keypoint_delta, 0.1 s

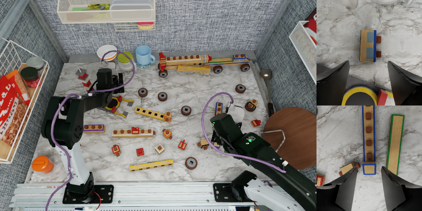R 249 753 329, 17 71 69, 97 2 -25, 43. L -246 799 638, -1 51 86, 100 1 1, 65. Camera 859, -2 84 54, 100 2 0

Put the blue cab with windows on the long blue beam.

R500499500501501499501501500 L500501503500496500509497503
